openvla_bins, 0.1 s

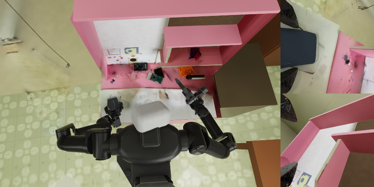R 250 -94 1136, -65 -69 -31, -4 -38 93, 92. L -223 85 1370, -22 -43 88, 95 -29 9, 91. Camera 1345, 0 -30 -95

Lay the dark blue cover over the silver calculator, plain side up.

128 128 128 128 128 128 255 128 127 126 128 128 128 255
